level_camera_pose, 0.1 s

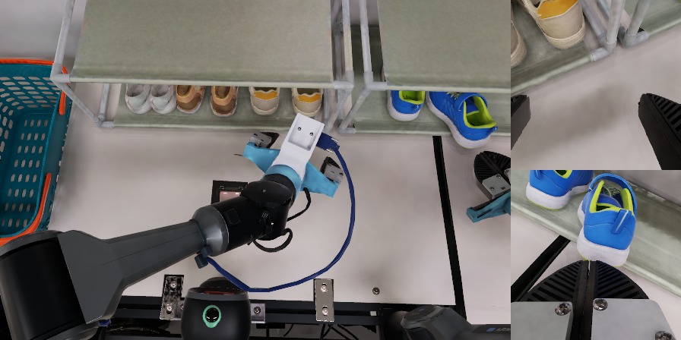R 440 646 213, -22 47 86, 89 -27 38, 0. L 87 636 227, 30 75 60, 89 0 -45, 96. Camera 846, 0 96 29, 100 0 0
R610662303478547586589473538000 L522659307530575560589500455096

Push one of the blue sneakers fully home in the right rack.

R613662303477546586587470540000 L522659307530575559589500455097
